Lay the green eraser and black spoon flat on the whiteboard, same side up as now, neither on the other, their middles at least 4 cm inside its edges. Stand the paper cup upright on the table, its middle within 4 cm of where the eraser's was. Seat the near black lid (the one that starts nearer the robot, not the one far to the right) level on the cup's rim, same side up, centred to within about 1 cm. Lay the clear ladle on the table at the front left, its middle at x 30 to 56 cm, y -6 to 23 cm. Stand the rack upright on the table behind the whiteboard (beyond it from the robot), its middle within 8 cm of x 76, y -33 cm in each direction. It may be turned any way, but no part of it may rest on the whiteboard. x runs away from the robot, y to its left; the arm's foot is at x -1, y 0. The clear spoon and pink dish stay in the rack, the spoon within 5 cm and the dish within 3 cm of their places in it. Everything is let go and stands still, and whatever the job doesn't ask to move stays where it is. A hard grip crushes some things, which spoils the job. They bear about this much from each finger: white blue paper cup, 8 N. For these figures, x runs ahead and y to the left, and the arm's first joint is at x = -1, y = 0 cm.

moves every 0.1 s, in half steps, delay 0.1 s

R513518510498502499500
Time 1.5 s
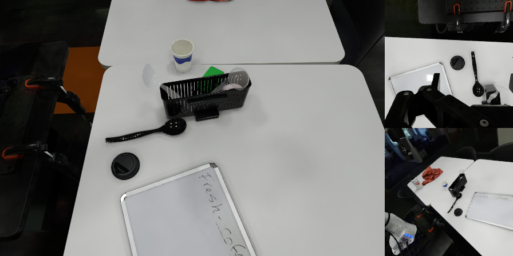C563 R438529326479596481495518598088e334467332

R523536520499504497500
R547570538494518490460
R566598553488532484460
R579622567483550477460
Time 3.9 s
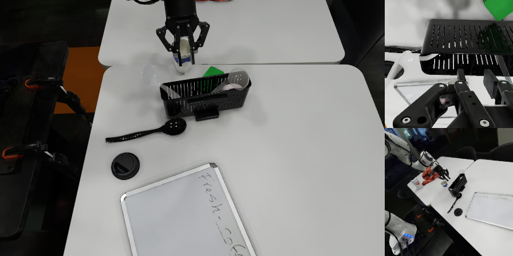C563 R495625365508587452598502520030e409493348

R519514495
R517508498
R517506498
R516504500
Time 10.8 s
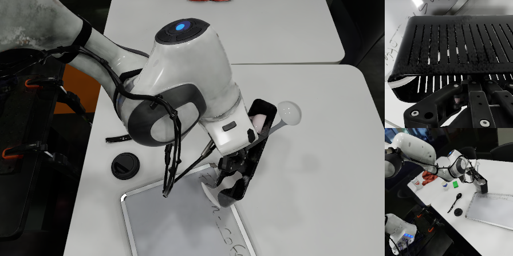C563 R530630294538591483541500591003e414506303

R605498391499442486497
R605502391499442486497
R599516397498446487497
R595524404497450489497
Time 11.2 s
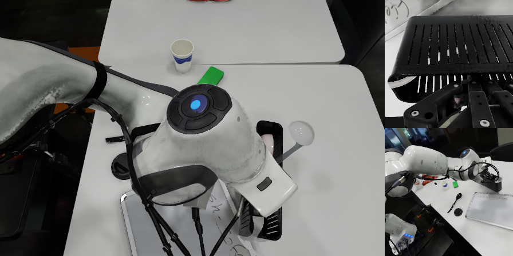C563 R542630277545589495514499599003e412520287

R583538425497458489497
R573548444499466490497
R557552472498476492497
R544550491498484495497
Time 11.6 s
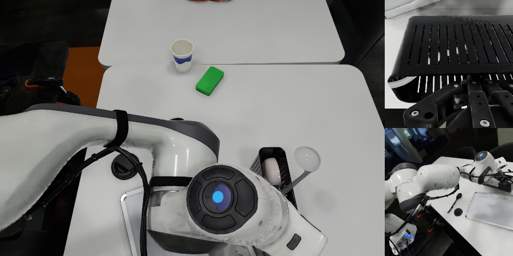C563 R549637264548588503496499600003e412538280

R535536503497488496497
R531522510496490495497
R529508514495492497497
R525504516495492497497
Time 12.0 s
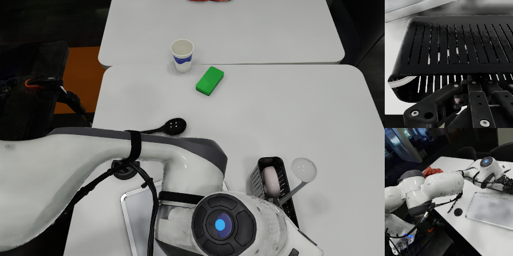C563 R552644262549587505494498600003e413548281

R521504516494492499497
R518504517496492500497
R516504516496492500497
R514504517496490500497
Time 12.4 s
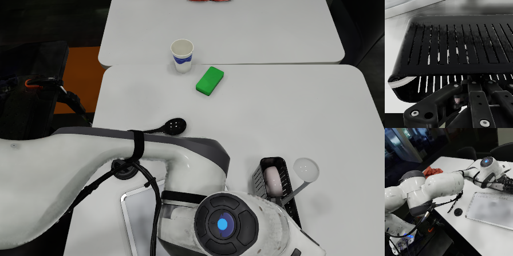C563 R553644261550587505495498600003e414549282

R514504517496490500497
R514504517496490500497
R512504516496490500497
R512504516495490502497
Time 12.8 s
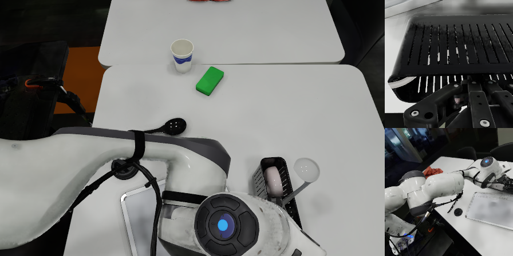C563 R553644261550586505494497600003e414549282

R512504516495490502497
R512504516495490502497
R511504518495492502497
R511504518495492502497
R511504518495492502497
R511504518495492502527
R511504518495492502527
R511504518495492502525
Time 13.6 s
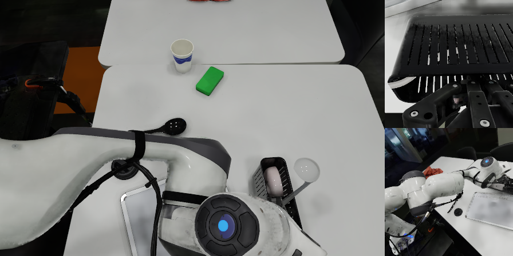C563 R553644262550586505494497600009e414549282

R509502512495492502516
R507502504496494500507
R502500497
R498502492
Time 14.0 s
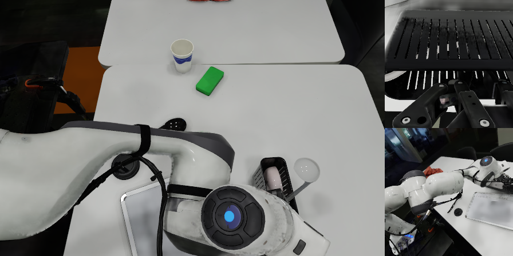C563 R555644264550586506491498600030e415550284

R497502494
R497500494
R497500496
R498500495
R497500496
R485478494
R472456493
R449420492
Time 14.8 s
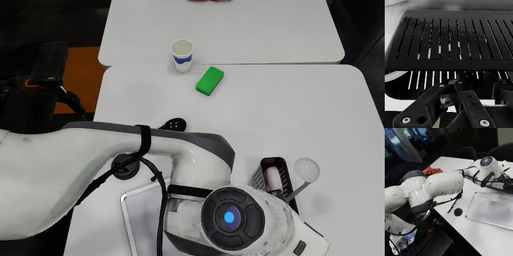C563 R555644264550586506491499600030e415549283

R429390492
R406368516488500489540
R389360543479502477540
R385386573473502471540
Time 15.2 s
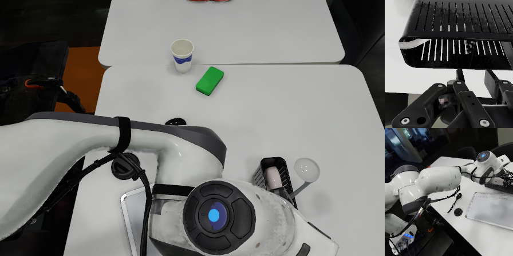C563 R553628262556583502490504599037e411536280

R387430570480502482540
R395464565487504490538
R416450551490506490529
R441454561492504489520
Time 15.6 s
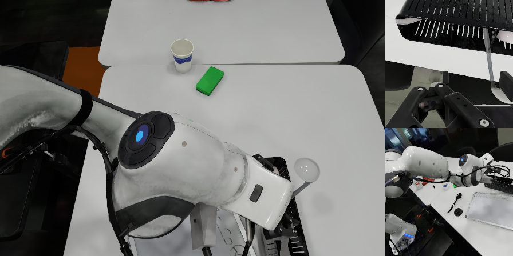C563 R545618272567574493491518598072e411515290

R463460573494506490512
R479484557500506496500
R487510536504506497500e514490556
R485524506507506499500
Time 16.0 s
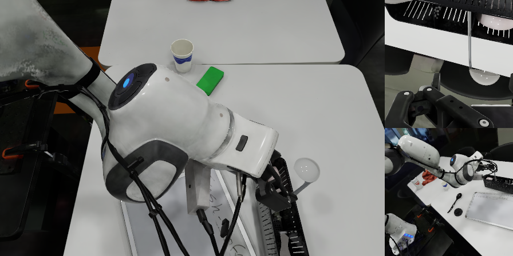C563 R546612284571569489492524597088e418508309

R480532478506506501500
R480532470
R485528473
R486522476
